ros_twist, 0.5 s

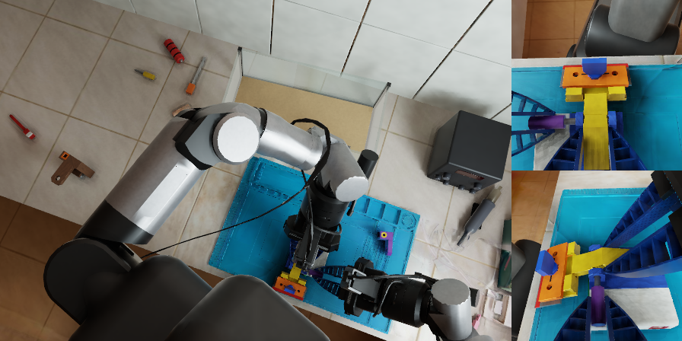R 249 -76 38, -29 79 -54, 94 34 -1, 12. L 249 -20 44, -57 -19 -80, -33 94 1, 21. Camera 127 12 1055, 21 17 -96, 64 -77 0

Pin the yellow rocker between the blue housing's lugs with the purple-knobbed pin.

right_twist: {linear: {x: -0.005, y: 0.013, z: 0.000}, angular: {x: 0.00, y: 0.00, z: 0.00}}
right_gripper: {position: 0.000}
left_twist: {linear: {x: 0.000, y: 0.001, z: 0.000}, angular: {x: 0.01, y: 0.00, z: 0.01}}
left_gripper: {position: 0.000}
